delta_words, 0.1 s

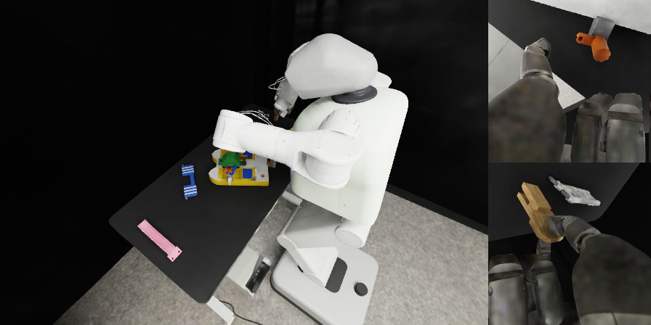R 218 850 1229, -36 90 24, -81 -17 -56, 3, tips -38 -90 190, -39 -101 192, -24 -79 96, -4 -83 91, 16 -88 80. L 168 834 786, -13 99 7, 53 1 85, 92, tips -57 44 199, -58 153 198, -25 76 100, -5 79 94, 14 83 85. Camera 935, 0 74 67, 100 0 0

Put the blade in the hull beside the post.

R right 4 up 1 near 12 tipnear 2 cw 3 tipleft 1 close 3t500500500i500501500r500500500l500500500 L right 1 tipnear 1 ccw 3 tipright 1 open 3t500500500i500500500r500500500
